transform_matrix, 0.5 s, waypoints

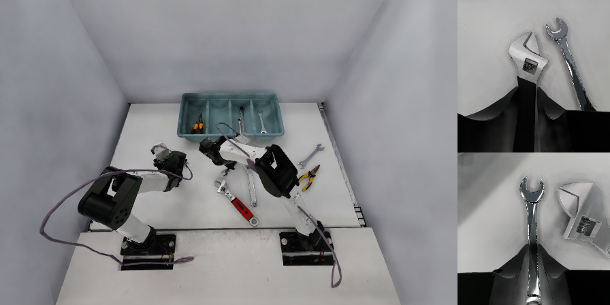R 356 -40 18, 49 -47 -73, -68 -73 2, 11. L 336 284 19, 70 51 -51, 59 -81 0, 23. Camera -109 9 852, 53 -2 -85, -2 -100 1
right matrix: 0.544 -0.679 0.493 0.356 -0.487 -0.734 -0.474 -0.040 0.684 0.018 -0.730 0.018; gripper: 0.011
left matrix: 0.411 0.589 0.696 0.336 0.300 -0.808 0.507 0.284 0.861 0.001 -0.508 0.019; gripper: 0.023

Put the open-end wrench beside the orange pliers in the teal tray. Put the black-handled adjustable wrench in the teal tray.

right matrix: 0.551 -0.685 0.476 0.356 -0.498 -0.728 -0.472 -0.040 0.670 0.023 -0.742 0.023; gripper: 0.000
left matrix: 0.473 0.560 0.680 0.330 0.298 -0.828 0.474 0.280 0.829 -0.022 -0.559 0.020; gripper: 0.000
